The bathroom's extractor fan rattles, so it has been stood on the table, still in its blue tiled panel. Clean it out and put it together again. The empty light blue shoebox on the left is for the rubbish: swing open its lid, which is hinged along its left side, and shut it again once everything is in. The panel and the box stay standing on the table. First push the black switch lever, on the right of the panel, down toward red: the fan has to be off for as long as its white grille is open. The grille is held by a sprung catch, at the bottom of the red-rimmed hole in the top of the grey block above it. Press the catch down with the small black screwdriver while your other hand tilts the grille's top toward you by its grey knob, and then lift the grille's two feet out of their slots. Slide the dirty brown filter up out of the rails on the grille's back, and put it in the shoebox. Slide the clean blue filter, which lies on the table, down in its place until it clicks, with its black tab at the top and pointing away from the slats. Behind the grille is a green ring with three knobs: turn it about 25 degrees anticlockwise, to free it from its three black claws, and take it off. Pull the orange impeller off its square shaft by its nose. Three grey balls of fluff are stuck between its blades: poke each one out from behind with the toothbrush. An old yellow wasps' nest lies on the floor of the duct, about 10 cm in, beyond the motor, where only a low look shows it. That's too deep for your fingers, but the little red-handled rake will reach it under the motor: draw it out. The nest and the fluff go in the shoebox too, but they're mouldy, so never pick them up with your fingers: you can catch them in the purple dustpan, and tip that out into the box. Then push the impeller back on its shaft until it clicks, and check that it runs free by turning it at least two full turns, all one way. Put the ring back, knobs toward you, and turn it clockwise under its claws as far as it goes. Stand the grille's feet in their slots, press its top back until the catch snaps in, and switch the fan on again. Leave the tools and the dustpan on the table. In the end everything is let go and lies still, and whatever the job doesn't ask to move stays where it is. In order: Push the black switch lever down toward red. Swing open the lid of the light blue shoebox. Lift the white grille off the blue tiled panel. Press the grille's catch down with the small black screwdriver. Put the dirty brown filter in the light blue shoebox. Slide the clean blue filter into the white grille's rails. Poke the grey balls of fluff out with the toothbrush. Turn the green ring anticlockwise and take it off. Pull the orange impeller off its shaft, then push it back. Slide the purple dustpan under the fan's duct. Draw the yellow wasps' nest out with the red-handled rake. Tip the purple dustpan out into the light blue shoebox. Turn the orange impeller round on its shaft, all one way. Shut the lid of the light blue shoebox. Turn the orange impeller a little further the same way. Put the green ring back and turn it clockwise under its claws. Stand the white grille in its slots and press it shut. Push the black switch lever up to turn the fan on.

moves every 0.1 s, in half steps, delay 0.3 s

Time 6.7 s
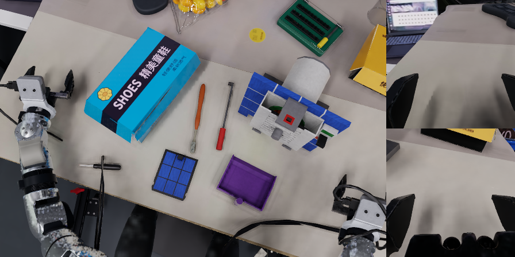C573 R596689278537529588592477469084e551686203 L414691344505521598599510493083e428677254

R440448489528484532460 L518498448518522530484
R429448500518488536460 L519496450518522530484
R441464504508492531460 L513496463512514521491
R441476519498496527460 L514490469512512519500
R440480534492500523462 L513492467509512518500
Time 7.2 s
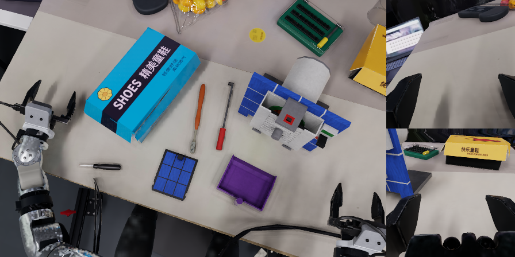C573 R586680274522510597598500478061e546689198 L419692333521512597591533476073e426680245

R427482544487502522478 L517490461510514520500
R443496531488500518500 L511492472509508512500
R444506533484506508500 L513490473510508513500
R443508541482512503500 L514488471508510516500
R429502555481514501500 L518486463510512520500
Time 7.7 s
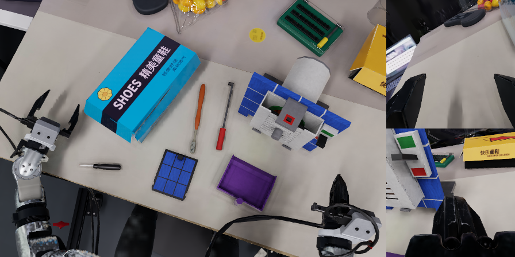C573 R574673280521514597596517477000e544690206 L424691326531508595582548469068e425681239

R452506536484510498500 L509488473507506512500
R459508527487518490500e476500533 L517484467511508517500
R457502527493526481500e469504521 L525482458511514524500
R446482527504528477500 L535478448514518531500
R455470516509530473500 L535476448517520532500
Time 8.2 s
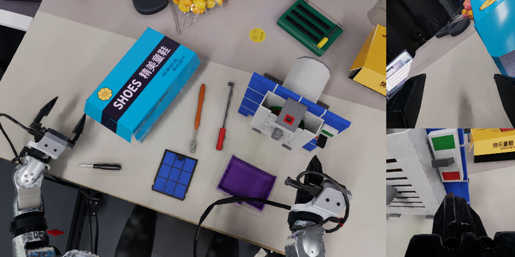C573 R564672288531523592593515465000e539690221 L429689320540507591572559464068e424680234

R476456499513534473500 L534478448517518532500
R480454493513530478500 L527482453515516528500
R487460490511522485500 L517486461511510522500
R489464494509516490500 L508488471508506516500
R493468494508512493500 L502490478507504512500
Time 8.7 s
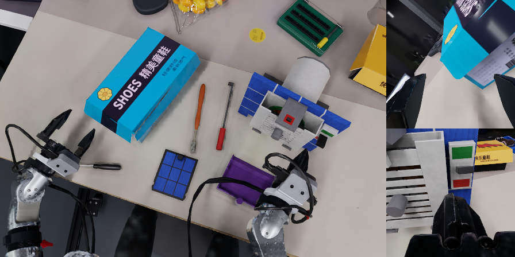C573 R558668291556513582583502444000e533691224 L439686310553508585551577461068e422678227

R494472496504510494500 L499494481506502510500
R494480496502508495500 L496496484504500509500
R492482497501506497500 L495496487503498507500
R493484498501506497500 L493496488503498507500
R493484498503506497500e503492514 L493496488502498506500
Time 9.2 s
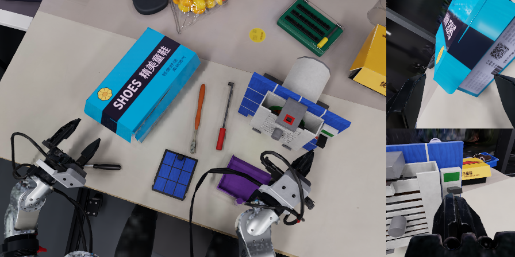C573 R559660288567504574574500433000e531690228 L443684305559510580538584462068e422677223

R495484498503506497500e507492512 L493496488502498506500
R489490504 L490496491
R488496507 L487498494
R490502506 L483500496
R490502506 L484500498
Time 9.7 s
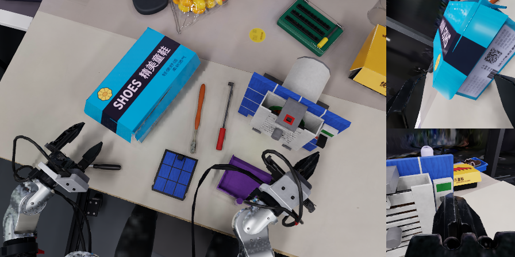C573 R559656287572500569569500428000e531689231 L445683303561511579533587463068e422677222

R490502506 L482500498
R490502506 L482502498500494500500
R490502506 L482502498500494500500
R490502506 L482502498500494500500
R490502506 L482502498497494499500
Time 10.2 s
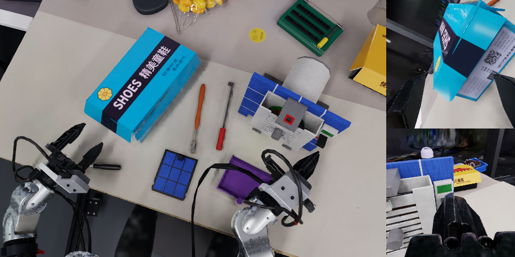C573 R559656286572500569569500428000e532688231 L446683302561511578532587463068e422676222

R490502506 L480500499497492499500
R490502506 L480500499497492499500
R490502506 L482500498499492498500
R490502506 L484498498499494498500
R491502505 L484500498499494498500
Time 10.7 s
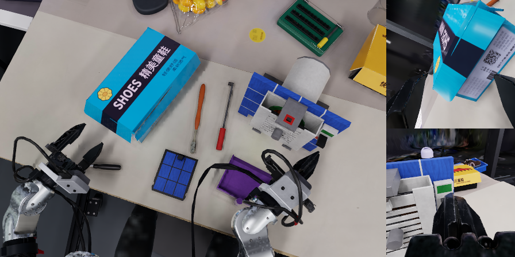C573 R559656286572500569569500428000e532688231 L446683302561511578532587463068e422676222

R493500505 L484498498
R497500503 L484498498
L483500500500494500500
L483500500500494500500
L482500498500494500500
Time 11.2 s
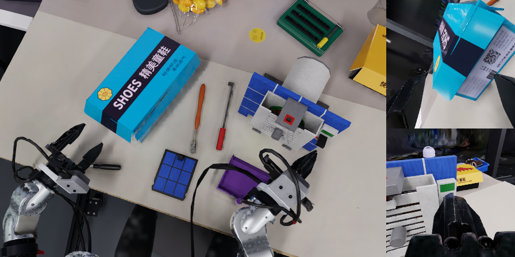C573 R558656287572501570570500428000e531688231 L446683302561511579532587463068e422677222

L482500498497494499500
L482500498497494499500
L480500499497492499500
L482500498497492499500
L482500498499494498500
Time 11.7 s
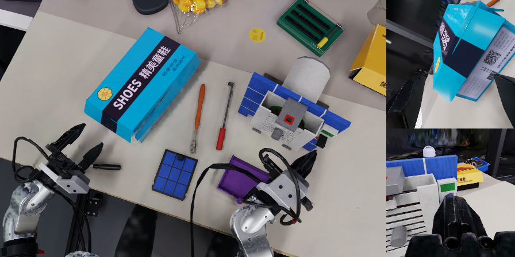C573 R558656287571501570570499429000e531688231 L446683302561511578532587463068e422677222

L482500498499494498500
L482500498499494498500
L483500500497494499500
L482500498497494499500
L482500498499492498500
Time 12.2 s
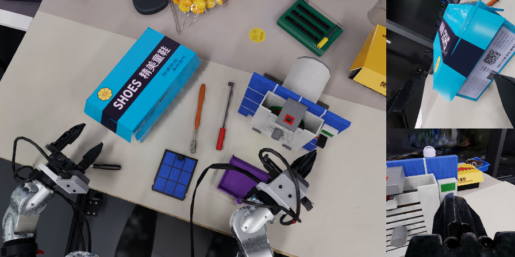C573 R558656287571501570570499429000e531688231 L446683302561511578532587463068e422676222

L482500498499492498500
L482502498499492498500
L483500500498494501500
L483500500498494501500
L483500500498494501500
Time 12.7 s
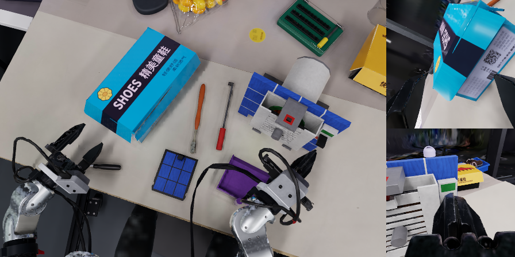C573 R558656287571501570570499429000e531688231 L446683302561511579532587463068e422677222

L482500498499494498500
L484500498499494498500
L484500498500494500500
L482500498497494499500
L482500498497494499500
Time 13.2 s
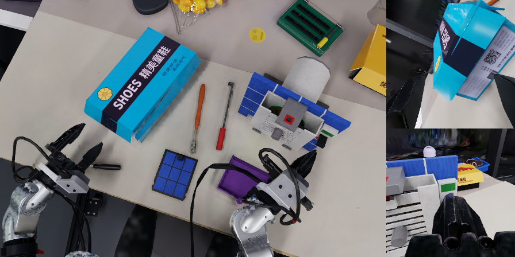C573 R558656287571501570570499429000e531688231 L446683302561511578532587463068e422676222

L482500498497494499500
L482500498499492498500
L483500500499492498500
L486500501500494500500
L489500500
L489500500
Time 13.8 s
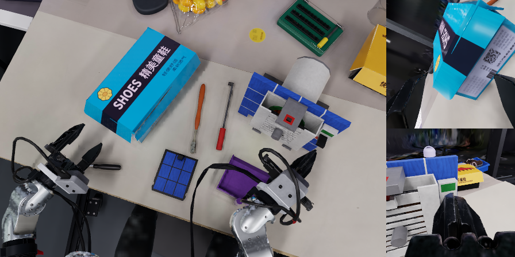C573 R558656287571501570570499429000e531688231 L445683302561511579532587463068e422676221

L489500500
L489500500
L489500500
L489500500
L491500499
L493502498
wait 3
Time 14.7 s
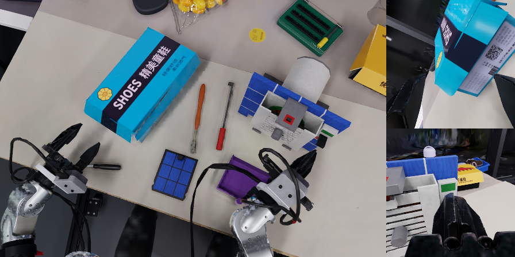C573 R558656287571501570570499429000e532688231 L444683302559511580532587464068e422677221

R518506519 L516506513499496498500
R539512539500498500500 L534512527500494500500
R541524538 L553516537
R532532526 L558520538501496502500
R516536513 L547506527493496492500
R510536505 L539492517483496485500
R505538502 L526472507475496475494
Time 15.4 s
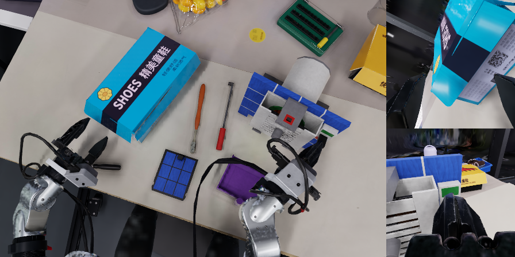C573 R562659293570501571571499430000e535688230 L449684307556510582534587466068e425680223

R504540500 L520458501472496468494
R504524499 L513452499471494464500
R504510499 L504450500471494464500
R491500476 L503452503471492464500
R478492455497500499500 L502452506471490464500
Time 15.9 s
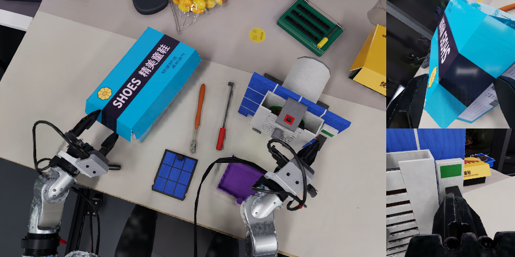C573 R564667294570501571571501430000e535691224 L454681310554514583548576456063e426682225

R452496454499490498540 L504454509473488463500
R431500471502478499540 L502458512473486463500
R446506487502482499532 L501474508482490475500
R445510502502482499512 L497480510483492479495
R441516514502480499500 L495480515484490476495
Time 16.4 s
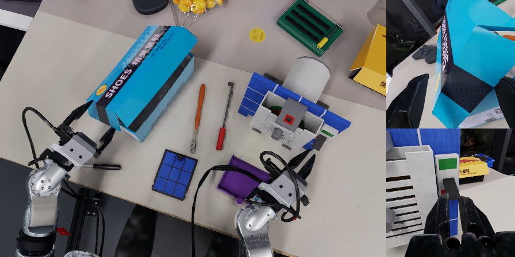C573 R558667289567501574574500433021e534692220 L454670312551517584569550448063e425681230

R444518515500480500500 L498476516487490477500
R445518517499482498500 L493480520484488474500
R445520519499482498500 L489478526480486471500
R462516513499488498500 L480478531478484466500
R484508504 L474490532475484463500
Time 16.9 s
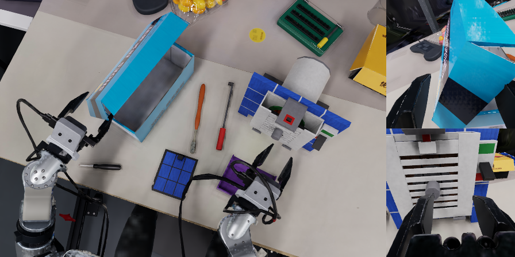C573 R545670291555501584584500445042e533693217 L453665315548517586581530449058e425680239

L467496530475484463500
R503502497 L466498528477484462500
R505502496 L463502527477484462500
R505502496 L463504527478486461500
R505502496 L463510527478490459500e500484522
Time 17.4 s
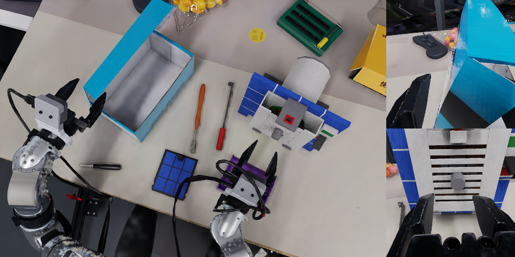C573 R539672293548500588588499452042e532693217 L449660321542517589590500457058e427679250

R505502496 L466510528478492459500e496482517
R505502496 L470510527480494459504
R505502496 L472510528481494458500
R505500496 L473518525482494460500
R506500498 L475520523482494460500
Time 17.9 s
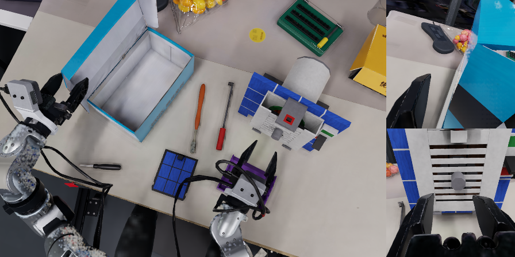C573 R539672293548500588588499452042e532693217 L439661327537520591590467470059e429677257

R504498499 L478524521482494460500
R504498499 L480524521482494460500e494486507
R504498499 L482526520482494460512e493488503
R504498499 L488522518486496458512
R504498499 L494522517488496458507
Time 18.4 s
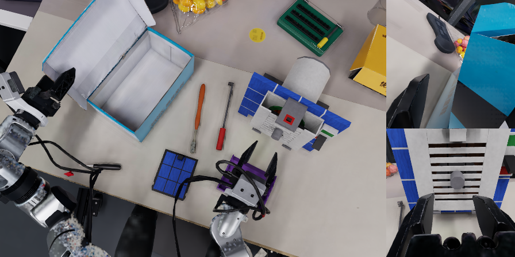C573 R539672293549501587587499451042e532693216 L432666332537521590576437483061e430675261

R504498499 L493520516488494459500
L496522512488494459510
L499528509488494458510
L505528507488496458506e501504497
L508526505488496458500e500504496
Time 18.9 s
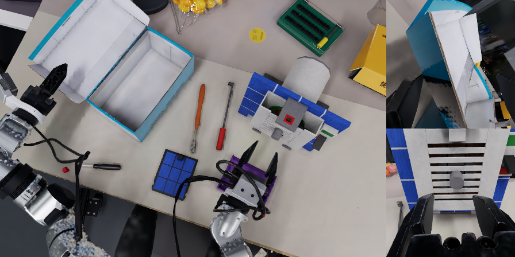C573 R539672293549501587587499451042e532693216 L428673335537521591553415497075e430674261

L512528504490496457500
L516530502490496457500
L519538493488496459500
L521540488489496461500
L508518471494498474500
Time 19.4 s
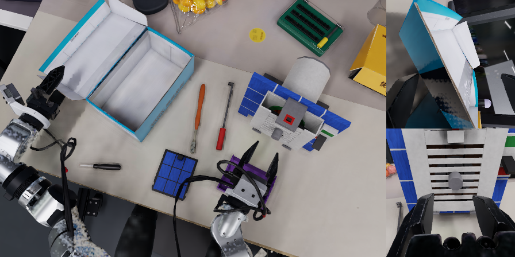C573 R540672293549500587587499451042e532693216 L427682335537520591523403511082e431675261

L496494461500502489500
L488478458
L496478474505504502500e492508480
L501480480505504502500e493508481
L505480485505504502500
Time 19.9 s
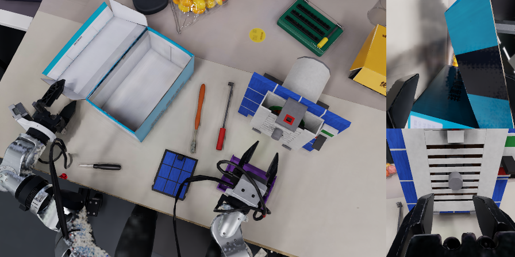C573 R540672293549500587587499451042e532693216 L426689329537519591501402520082e434680258

L508478486505506502500
L505482485505506502500
L501484487505504502500
L504486488505504502500
L505486490503506503500
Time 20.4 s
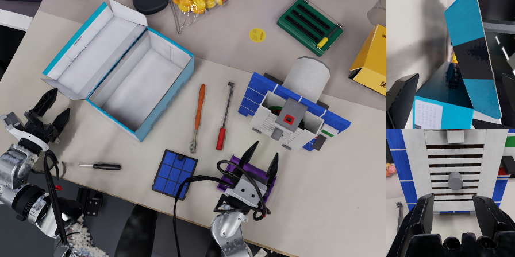C573 R540672293549500587587499451042e532693216 L424688324537519591501402520082e433682255

L505486490503506503500
L507486495504506505500
L509488501505504502500
L510490503503504503500
L508490505
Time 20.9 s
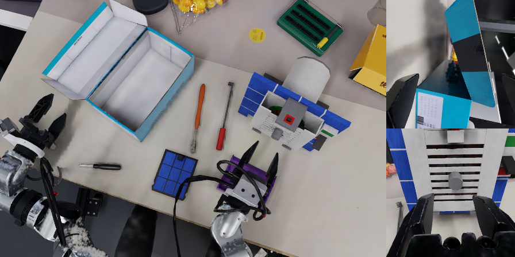C573 R540672293549500587587499451042e532693216 L423687320537518591501402520082e433682253

L508490505503504503500
L508492505503504503500
L510492505503504503500
L510492505501504504500
L510492505501504504500
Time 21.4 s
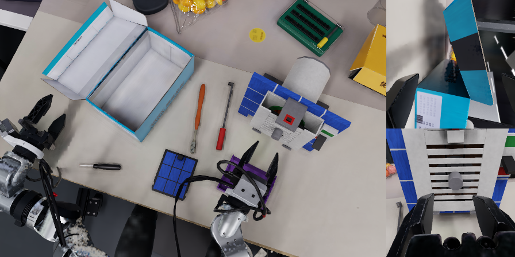C573 R540672293549500587587499451042e532693216 L423687320537518591500402519082e433682253

L508490505503504503500
L511490506503504503500
L511490506503506503500
L510492505503506503500
L510492505503506503500
